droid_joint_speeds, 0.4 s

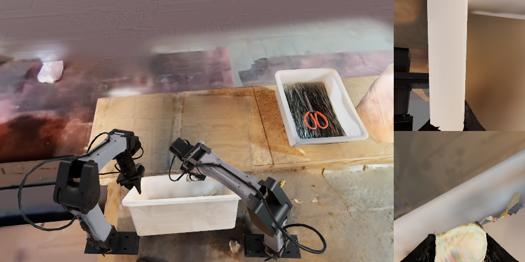R joints 50 113 92 -62 4 74, 268 -13 89, 13 3 -99, -42 -90 -9, 44. L joints -10 112 72 -89 20 -17, 184 220 75, -65 -23 -73, 26 -96 6, 12. Camera 17 -42 922, 47 3 -88, 2 -100 -2

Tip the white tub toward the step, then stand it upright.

[0.00, -0.02, 0.12, -0.23, -0.07, -0.15, 0.68, 0.00, 0.00, 0.00, 0.00, 0.00, 0.00, 1.00]
